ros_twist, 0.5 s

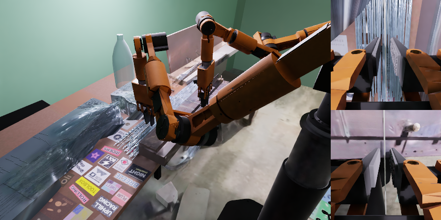R 429 -2 68, 1 -16 -99, 10 -98 16, 14. L 560 211 37, 3 -15 -99, -99 -13 -1, 15. Camera 96 718 550, 50 -66 -56, -80 -61 0

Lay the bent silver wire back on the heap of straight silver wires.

right_twist: {linear: {x: 0.000, y: 0.000, z: 0.037}, angular: {x: 0.08, y: 0.01, z: 0.00}}
right_gripper: {position: 0.041}
left_twist: {linear: {x: -0.002, y: 0.005, z: 0.036}, angular: {x: 0.07, y: 0.01, z: 0.00}}
left_gripper: {position: 0.040}
